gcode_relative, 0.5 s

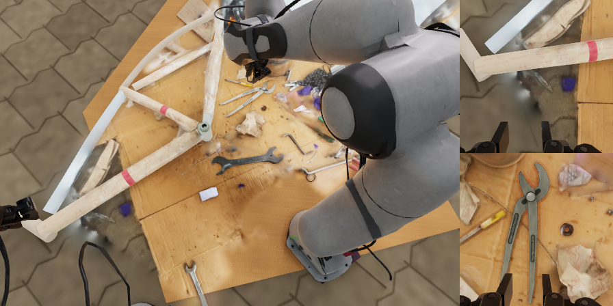R 544 -372 166, -1 1 -100, -98 -20 0, 30. L 327 327 362, 17 0 -98, 0 -100 0, 33. Camera 57 -29 951, 32 -17 -93, -46 -89 0

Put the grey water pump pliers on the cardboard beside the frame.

M2
